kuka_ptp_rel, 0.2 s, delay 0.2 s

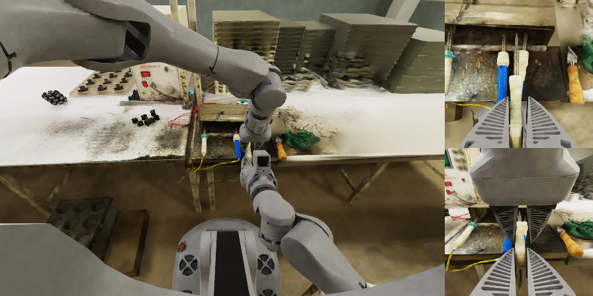R joints -107 -18 -30 -131 18 -31 -40, 260 -85 53, 93 1 -38, 1 -100 0, 21. L joints -15 3 119 -83 -167 3 60, 314 -89 58, 37 0 -93, 1 -100 0, 34. Camera -225 23 544, 75 0 -67, -1 -100 0

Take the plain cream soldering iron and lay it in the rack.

R: PTP_REL {A1 -0.03, A2 0.01, A3 -0.03, A4 -0.01, A5 0.01, A6 0.10, A7 0.03}
R: GRIP(0.0)
L: PTP_REL {A1 -0.95, A2 0.45, A3 -0.71, A4 -0.60, A5 -0.49, A6 0.42, A7 0.82}
L: GRIP(36.1)
